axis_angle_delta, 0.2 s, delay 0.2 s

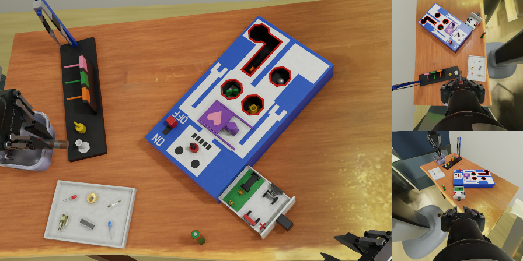R 279 -223 113, 36 46 -81, 78 -63 -1, 25. L 427 209 101, 3 -20 -98, -100 -1 -3, 13. Camera 152 -199 850, 36 21 -91, 8 -98 -19

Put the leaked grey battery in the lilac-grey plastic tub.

right position: 0.0 0.0 0.0; gripper: 2.6
left position: 1.2 4.7 -0.7; rotation: 0.19 0.15 -0.97 6.0; gripper: 0.0
